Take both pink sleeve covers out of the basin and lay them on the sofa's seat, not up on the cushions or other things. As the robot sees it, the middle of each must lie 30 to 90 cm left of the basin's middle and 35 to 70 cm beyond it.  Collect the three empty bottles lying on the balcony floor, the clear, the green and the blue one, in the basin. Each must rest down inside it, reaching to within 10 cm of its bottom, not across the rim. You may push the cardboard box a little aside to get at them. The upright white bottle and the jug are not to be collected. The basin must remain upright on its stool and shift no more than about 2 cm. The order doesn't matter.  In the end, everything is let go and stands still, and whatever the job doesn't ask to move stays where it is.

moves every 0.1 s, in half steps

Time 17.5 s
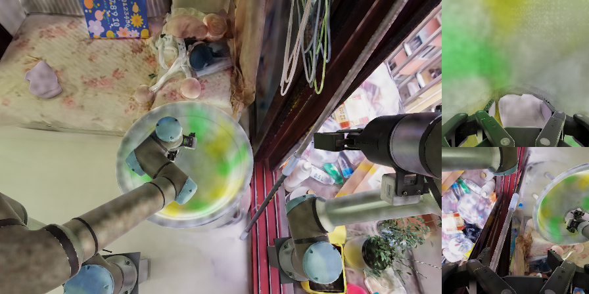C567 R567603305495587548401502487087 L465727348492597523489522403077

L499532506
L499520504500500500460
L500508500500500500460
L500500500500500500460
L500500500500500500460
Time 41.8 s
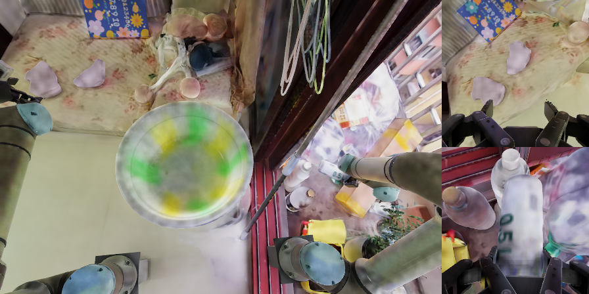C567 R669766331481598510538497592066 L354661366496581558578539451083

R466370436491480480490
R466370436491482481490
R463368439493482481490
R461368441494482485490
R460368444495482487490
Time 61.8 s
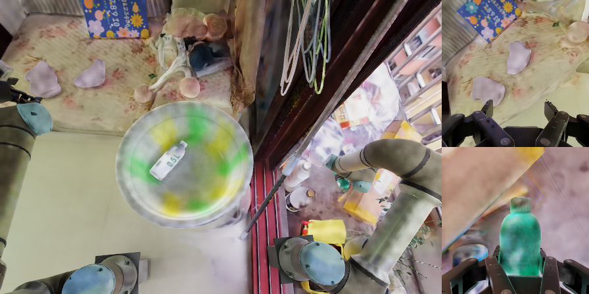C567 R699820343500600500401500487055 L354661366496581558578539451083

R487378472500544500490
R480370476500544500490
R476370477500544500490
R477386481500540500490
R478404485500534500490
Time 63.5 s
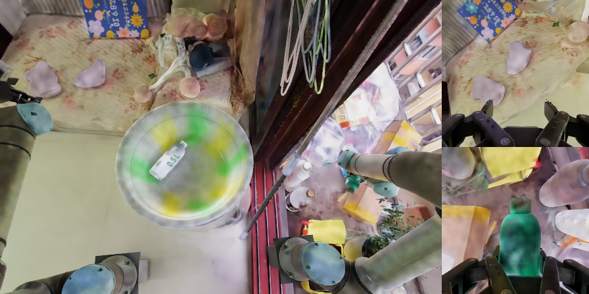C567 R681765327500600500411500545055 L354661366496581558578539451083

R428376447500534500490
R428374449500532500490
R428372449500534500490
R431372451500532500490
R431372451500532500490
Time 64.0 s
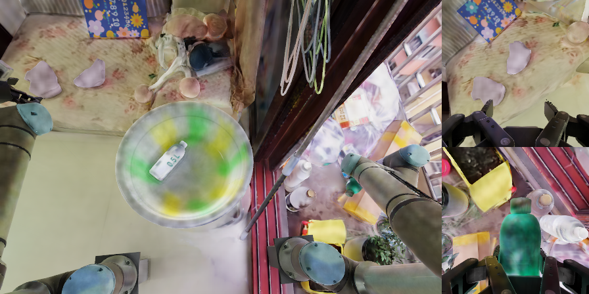C567 R666740317500600500424500565055 L354661366496581558578539451083

R435370454500530500490
R436368456500530500490
R438366457500530498490
R439364461501530498490
R444362462501530498490
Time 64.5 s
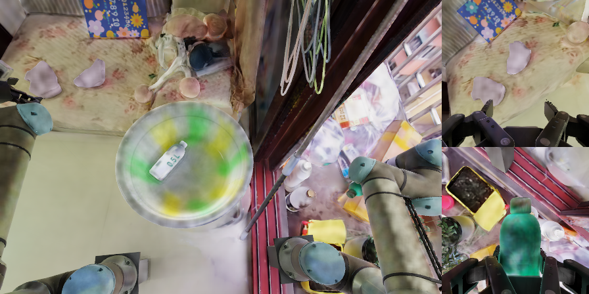C567 R652710307500600499442501581055 L354661366496581558578539451083

R446362462502530500490
R446362464500530500490
R444362464500530500490
R436364464500528500490
R429368463502528500490
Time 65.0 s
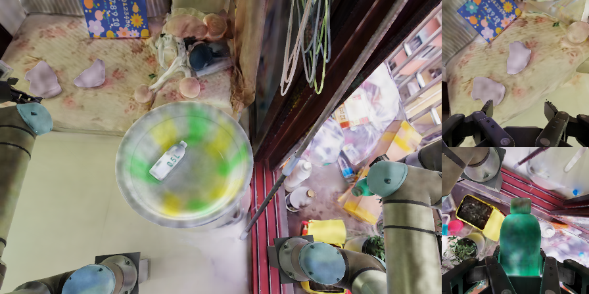C567 R637675297500600499464501593055 L354661366496581558578539451083

R412382468502524500490
R400390471500522500490
R380410473500516500490
R373420477500514500490
R362440482502508500490
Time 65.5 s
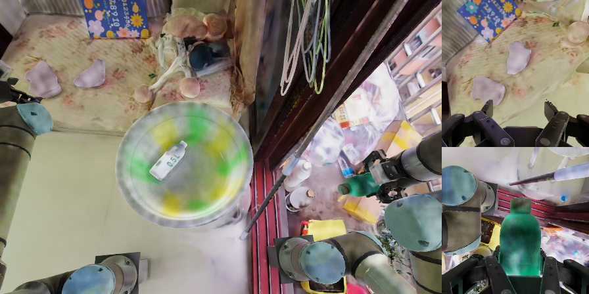C567 R615655292500600500477500597055 L354661366496581558578539451083

R358448485
R353466488500498502490
R350472491500494502490
R349488495500486500490
R348494500500480500490
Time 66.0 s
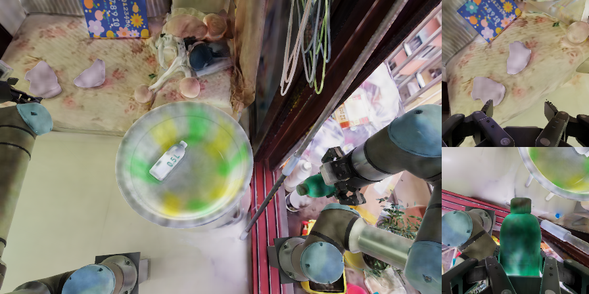C567 R578647289500600500474500596055 L354661366496581558578539451083

R350510507500472500490
R348514510500466500490
R349524516500464500490
R351528522500466500490
R354530533500468500490
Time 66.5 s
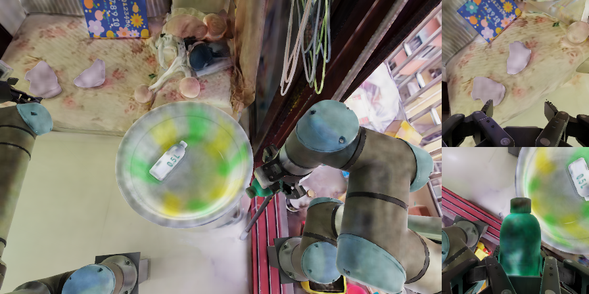C567 R544651293500600500450500587055 L354661366496581558578539451083

R355530537500470500490
R359532546500472500490
R362536552500476500490
R364538558500476500490
R365538561500478500490
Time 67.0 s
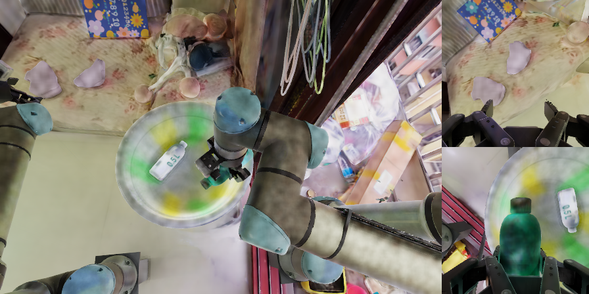C567 R511659304500600500433500574055 L354661366496581558578539451083

R365536563500478500490
R365536563500478500490
R373552561500480500490
R381568560500480500490
R421604548500486500490
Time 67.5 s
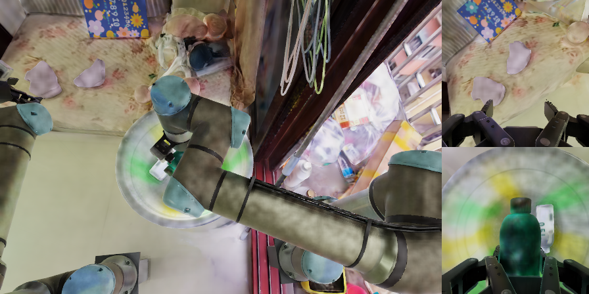C567 R485669316500600500423501563055 L354661366496581558578539451083

R451626536499490502490
R493648522
R506650515
R514642507
R510630506
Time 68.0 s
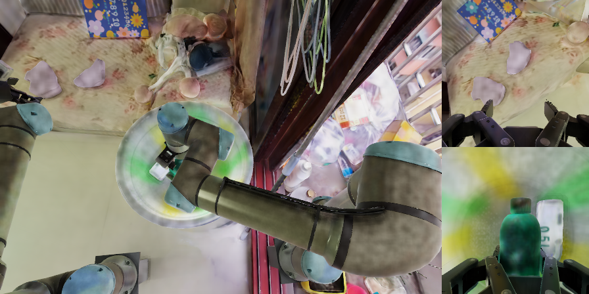C567 R480703322499600499420500560055 L354661366496581558578539451083

R505614503
R502606501
R502584500
R502568500
R502550500
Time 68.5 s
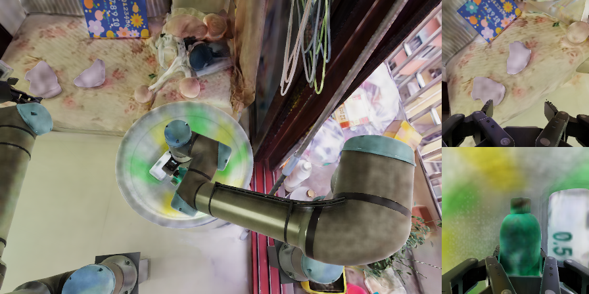C567 R481723322499600499420500560055 L354661366496581558578539451083

R500544500
R500526500
R500512500
hold
hold
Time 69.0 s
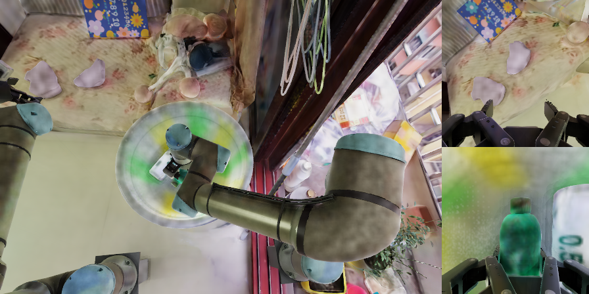C567 R481728322499600499420500560055 L354661366496581558578539451083

R502502500498500500514
R502502500498500500513
R502500501500500500513
R500500500500500500508
hold
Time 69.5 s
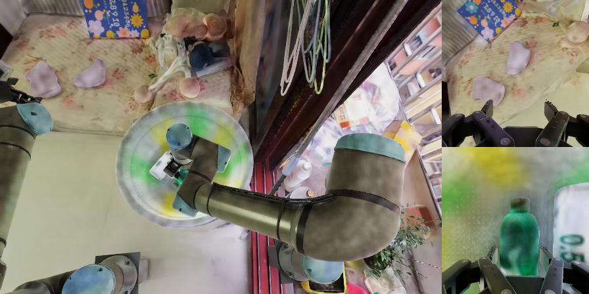C567 R481728322499600498420500560068 L354661366496581558578539451083

hold
hold
hold
R500480502
R500460502
R500424500
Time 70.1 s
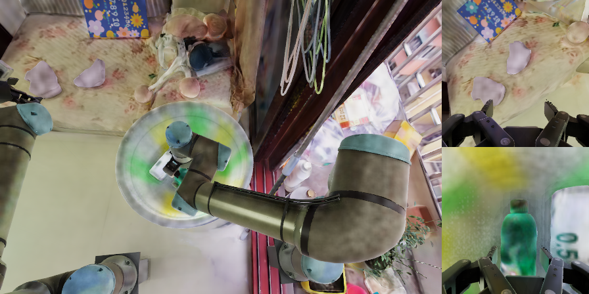C567 R481724322499600498420501560068 L354661366496581558578539451083

R498404500
R495374497
R492362494502500500500
R489350490
R487350491
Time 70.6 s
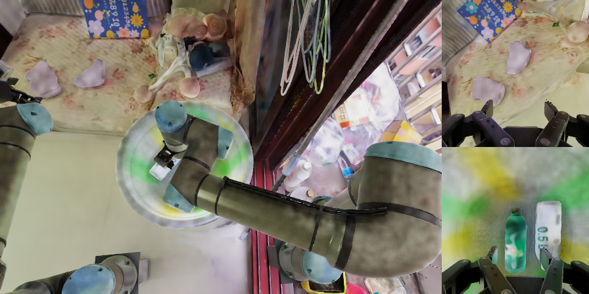C567 R480698321499600499420500560068 L354661366496581558578539451083

R506352482502502500500
R525354475502506500500
R564376460502512500500
R588394454502516500500
R616426443502520500500
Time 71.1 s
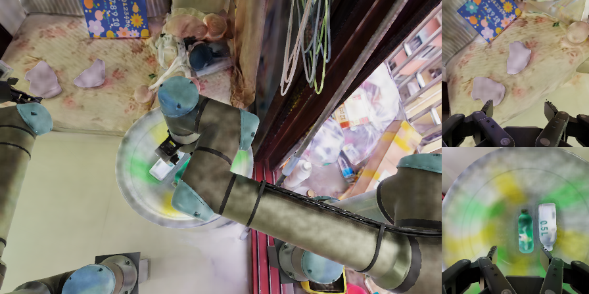C567 R491666313500600500425500566068 L354661366496581558578539451083

R626446443500520500500
R635462439500522500500
R635462439500522500500
R636464441500524500500
R637464444500522500500
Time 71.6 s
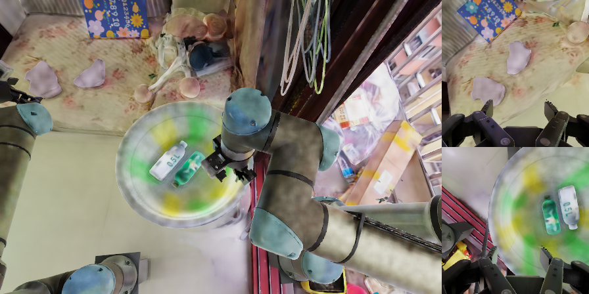C567 R521656300500600500438499578068 L354661366496581558578539451083

R640466450500524500500
R641468454500526500500
R643472463500528500500
R644472467500530500500
R647476477500530500500
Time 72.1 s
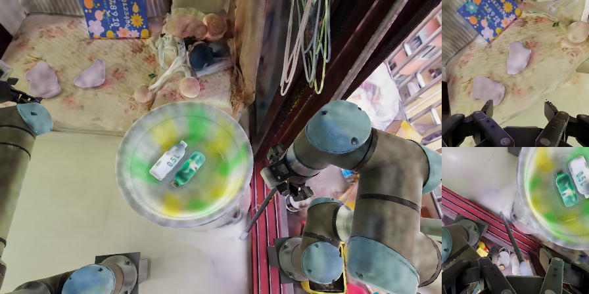C567 R553649291499600501455499590068 L354661366496581558578539451083

R650478480500530500500
R651488488500520498500
R652494492500510498500
R644506500500496500500
R639516504500488500500
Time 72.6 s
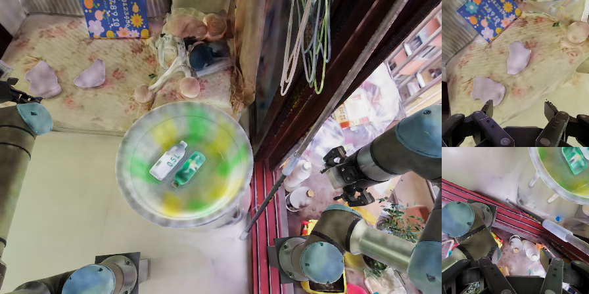C567 R587647289500600501464499593068 L354661366496581558578539451083

R621526508500478500500
R611528510500472500500
R602532513500468500500
R598534515500464498500
R597542518498462499500
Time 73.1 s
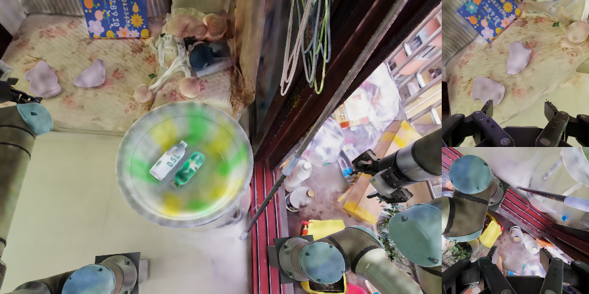C567 R612654292500600501443499582068 L354661366496581558578539451083

R600548521498462499500
R607560528498460499500
R611568535497460497500
R613584543495458495500
R608592548495462495500
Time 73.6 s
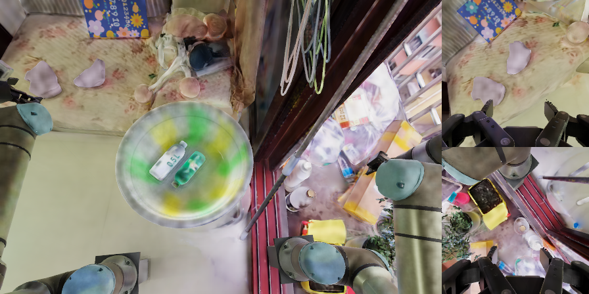C567 R636668300502600499420503560068 L354661366496581558578539451083

R599602554494464493500
R592604558494468493500
R587608561492468492505
R587610561492470492505
R585612562492470492507
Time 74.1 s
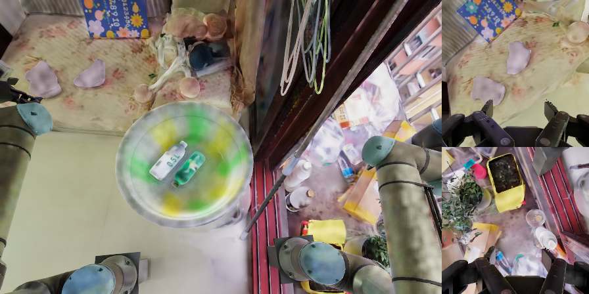C567 R657692314509599495408510537073 L354661366496581558578539451083

R585612562492470492500
R585610562492470492500
R585610562492470492500
R585610562492470492500
R585608564492470492500
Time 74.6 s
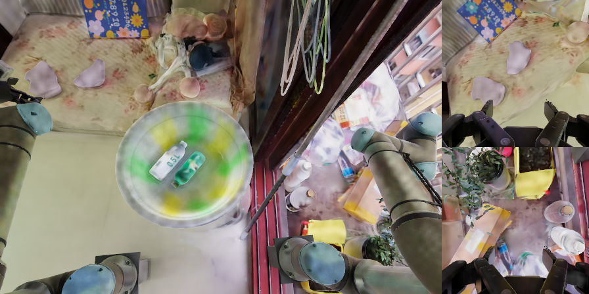C567 R676717328517598492403518514075 L354661366496581558578539451083

R585608564492470492505
R585608562492470492505
R585610562494470491506
R585610562494470491500
R580614561494474491500
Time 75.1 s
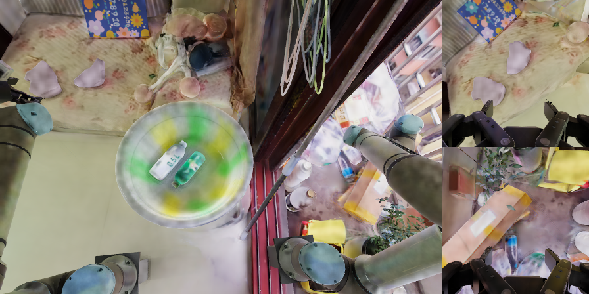C567 R696742343526596492404525489082 L354661366496581558578539451083

R574618560492476492500
R562626553494480493500
R555632550495482495500
R541640542498490499500
R532644540498494499500
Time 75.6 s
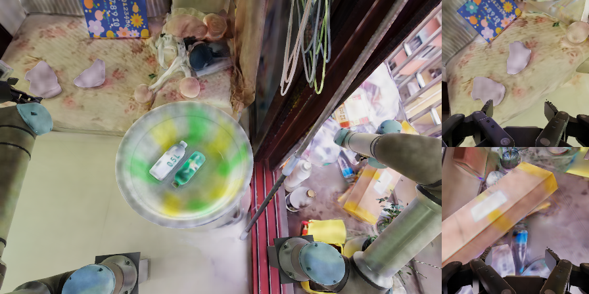C567 R708772355531595492407528476082 L354661366496581558578539451083

R520644532
R514642532
R510624526
R508608523
R506576515
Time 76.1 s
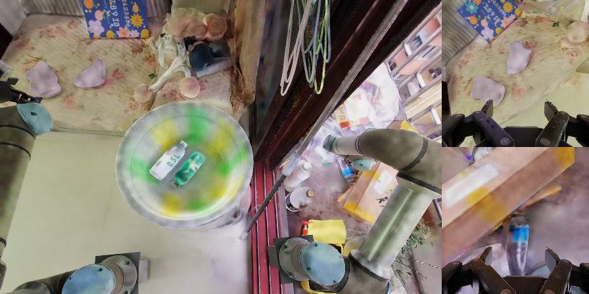C567 R712798361531595492407528475082 L354661366496581558578539451083

R503558512
R499528506
R499512502
hold
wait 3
R505518497
